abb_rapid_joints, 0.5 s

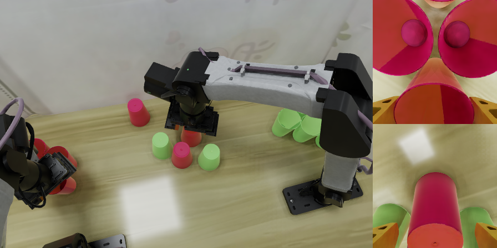R joints 51 114 91 -67 0 76, 237 -17 78, -1 0 -100, -42 -91 0, 69. L joints 4 63 45 -65 -2 -27, 181 330 98, 12 5 -99, 52 -86 2, 59. Camera -5 61 713, 37 -10 -92, -25 -97 0
T_ROB_R: MoveAbsJ [50.9,114.1,91.3,-67.5,0.1,76.0], vmax, fine, tool0;
T_ROB_R: g_MoveTo 68.9;
T_ROB_L: MoveAbsJ [4.2,63.2,45.5,-65.4,-2.2,-26.9], vmax, fine, tool0;
T_ROB_L: g_MoveTo 58.6;

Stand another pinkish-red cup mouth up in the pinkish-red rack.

T_ROB_R: MoveAbsJ [50.6,114.1,90.6,-66.4,0.1,75.7], vmax, fine, tool0;
T_ROB_R: g_MoveTo 69.6;
T_ROB_L: MoveAbsJ [4.0,64.8,42.7,-62.3,-2.2,-25.6], vmax, fine, tool0;
T_ROB_L: g_MoveTo 47.8;
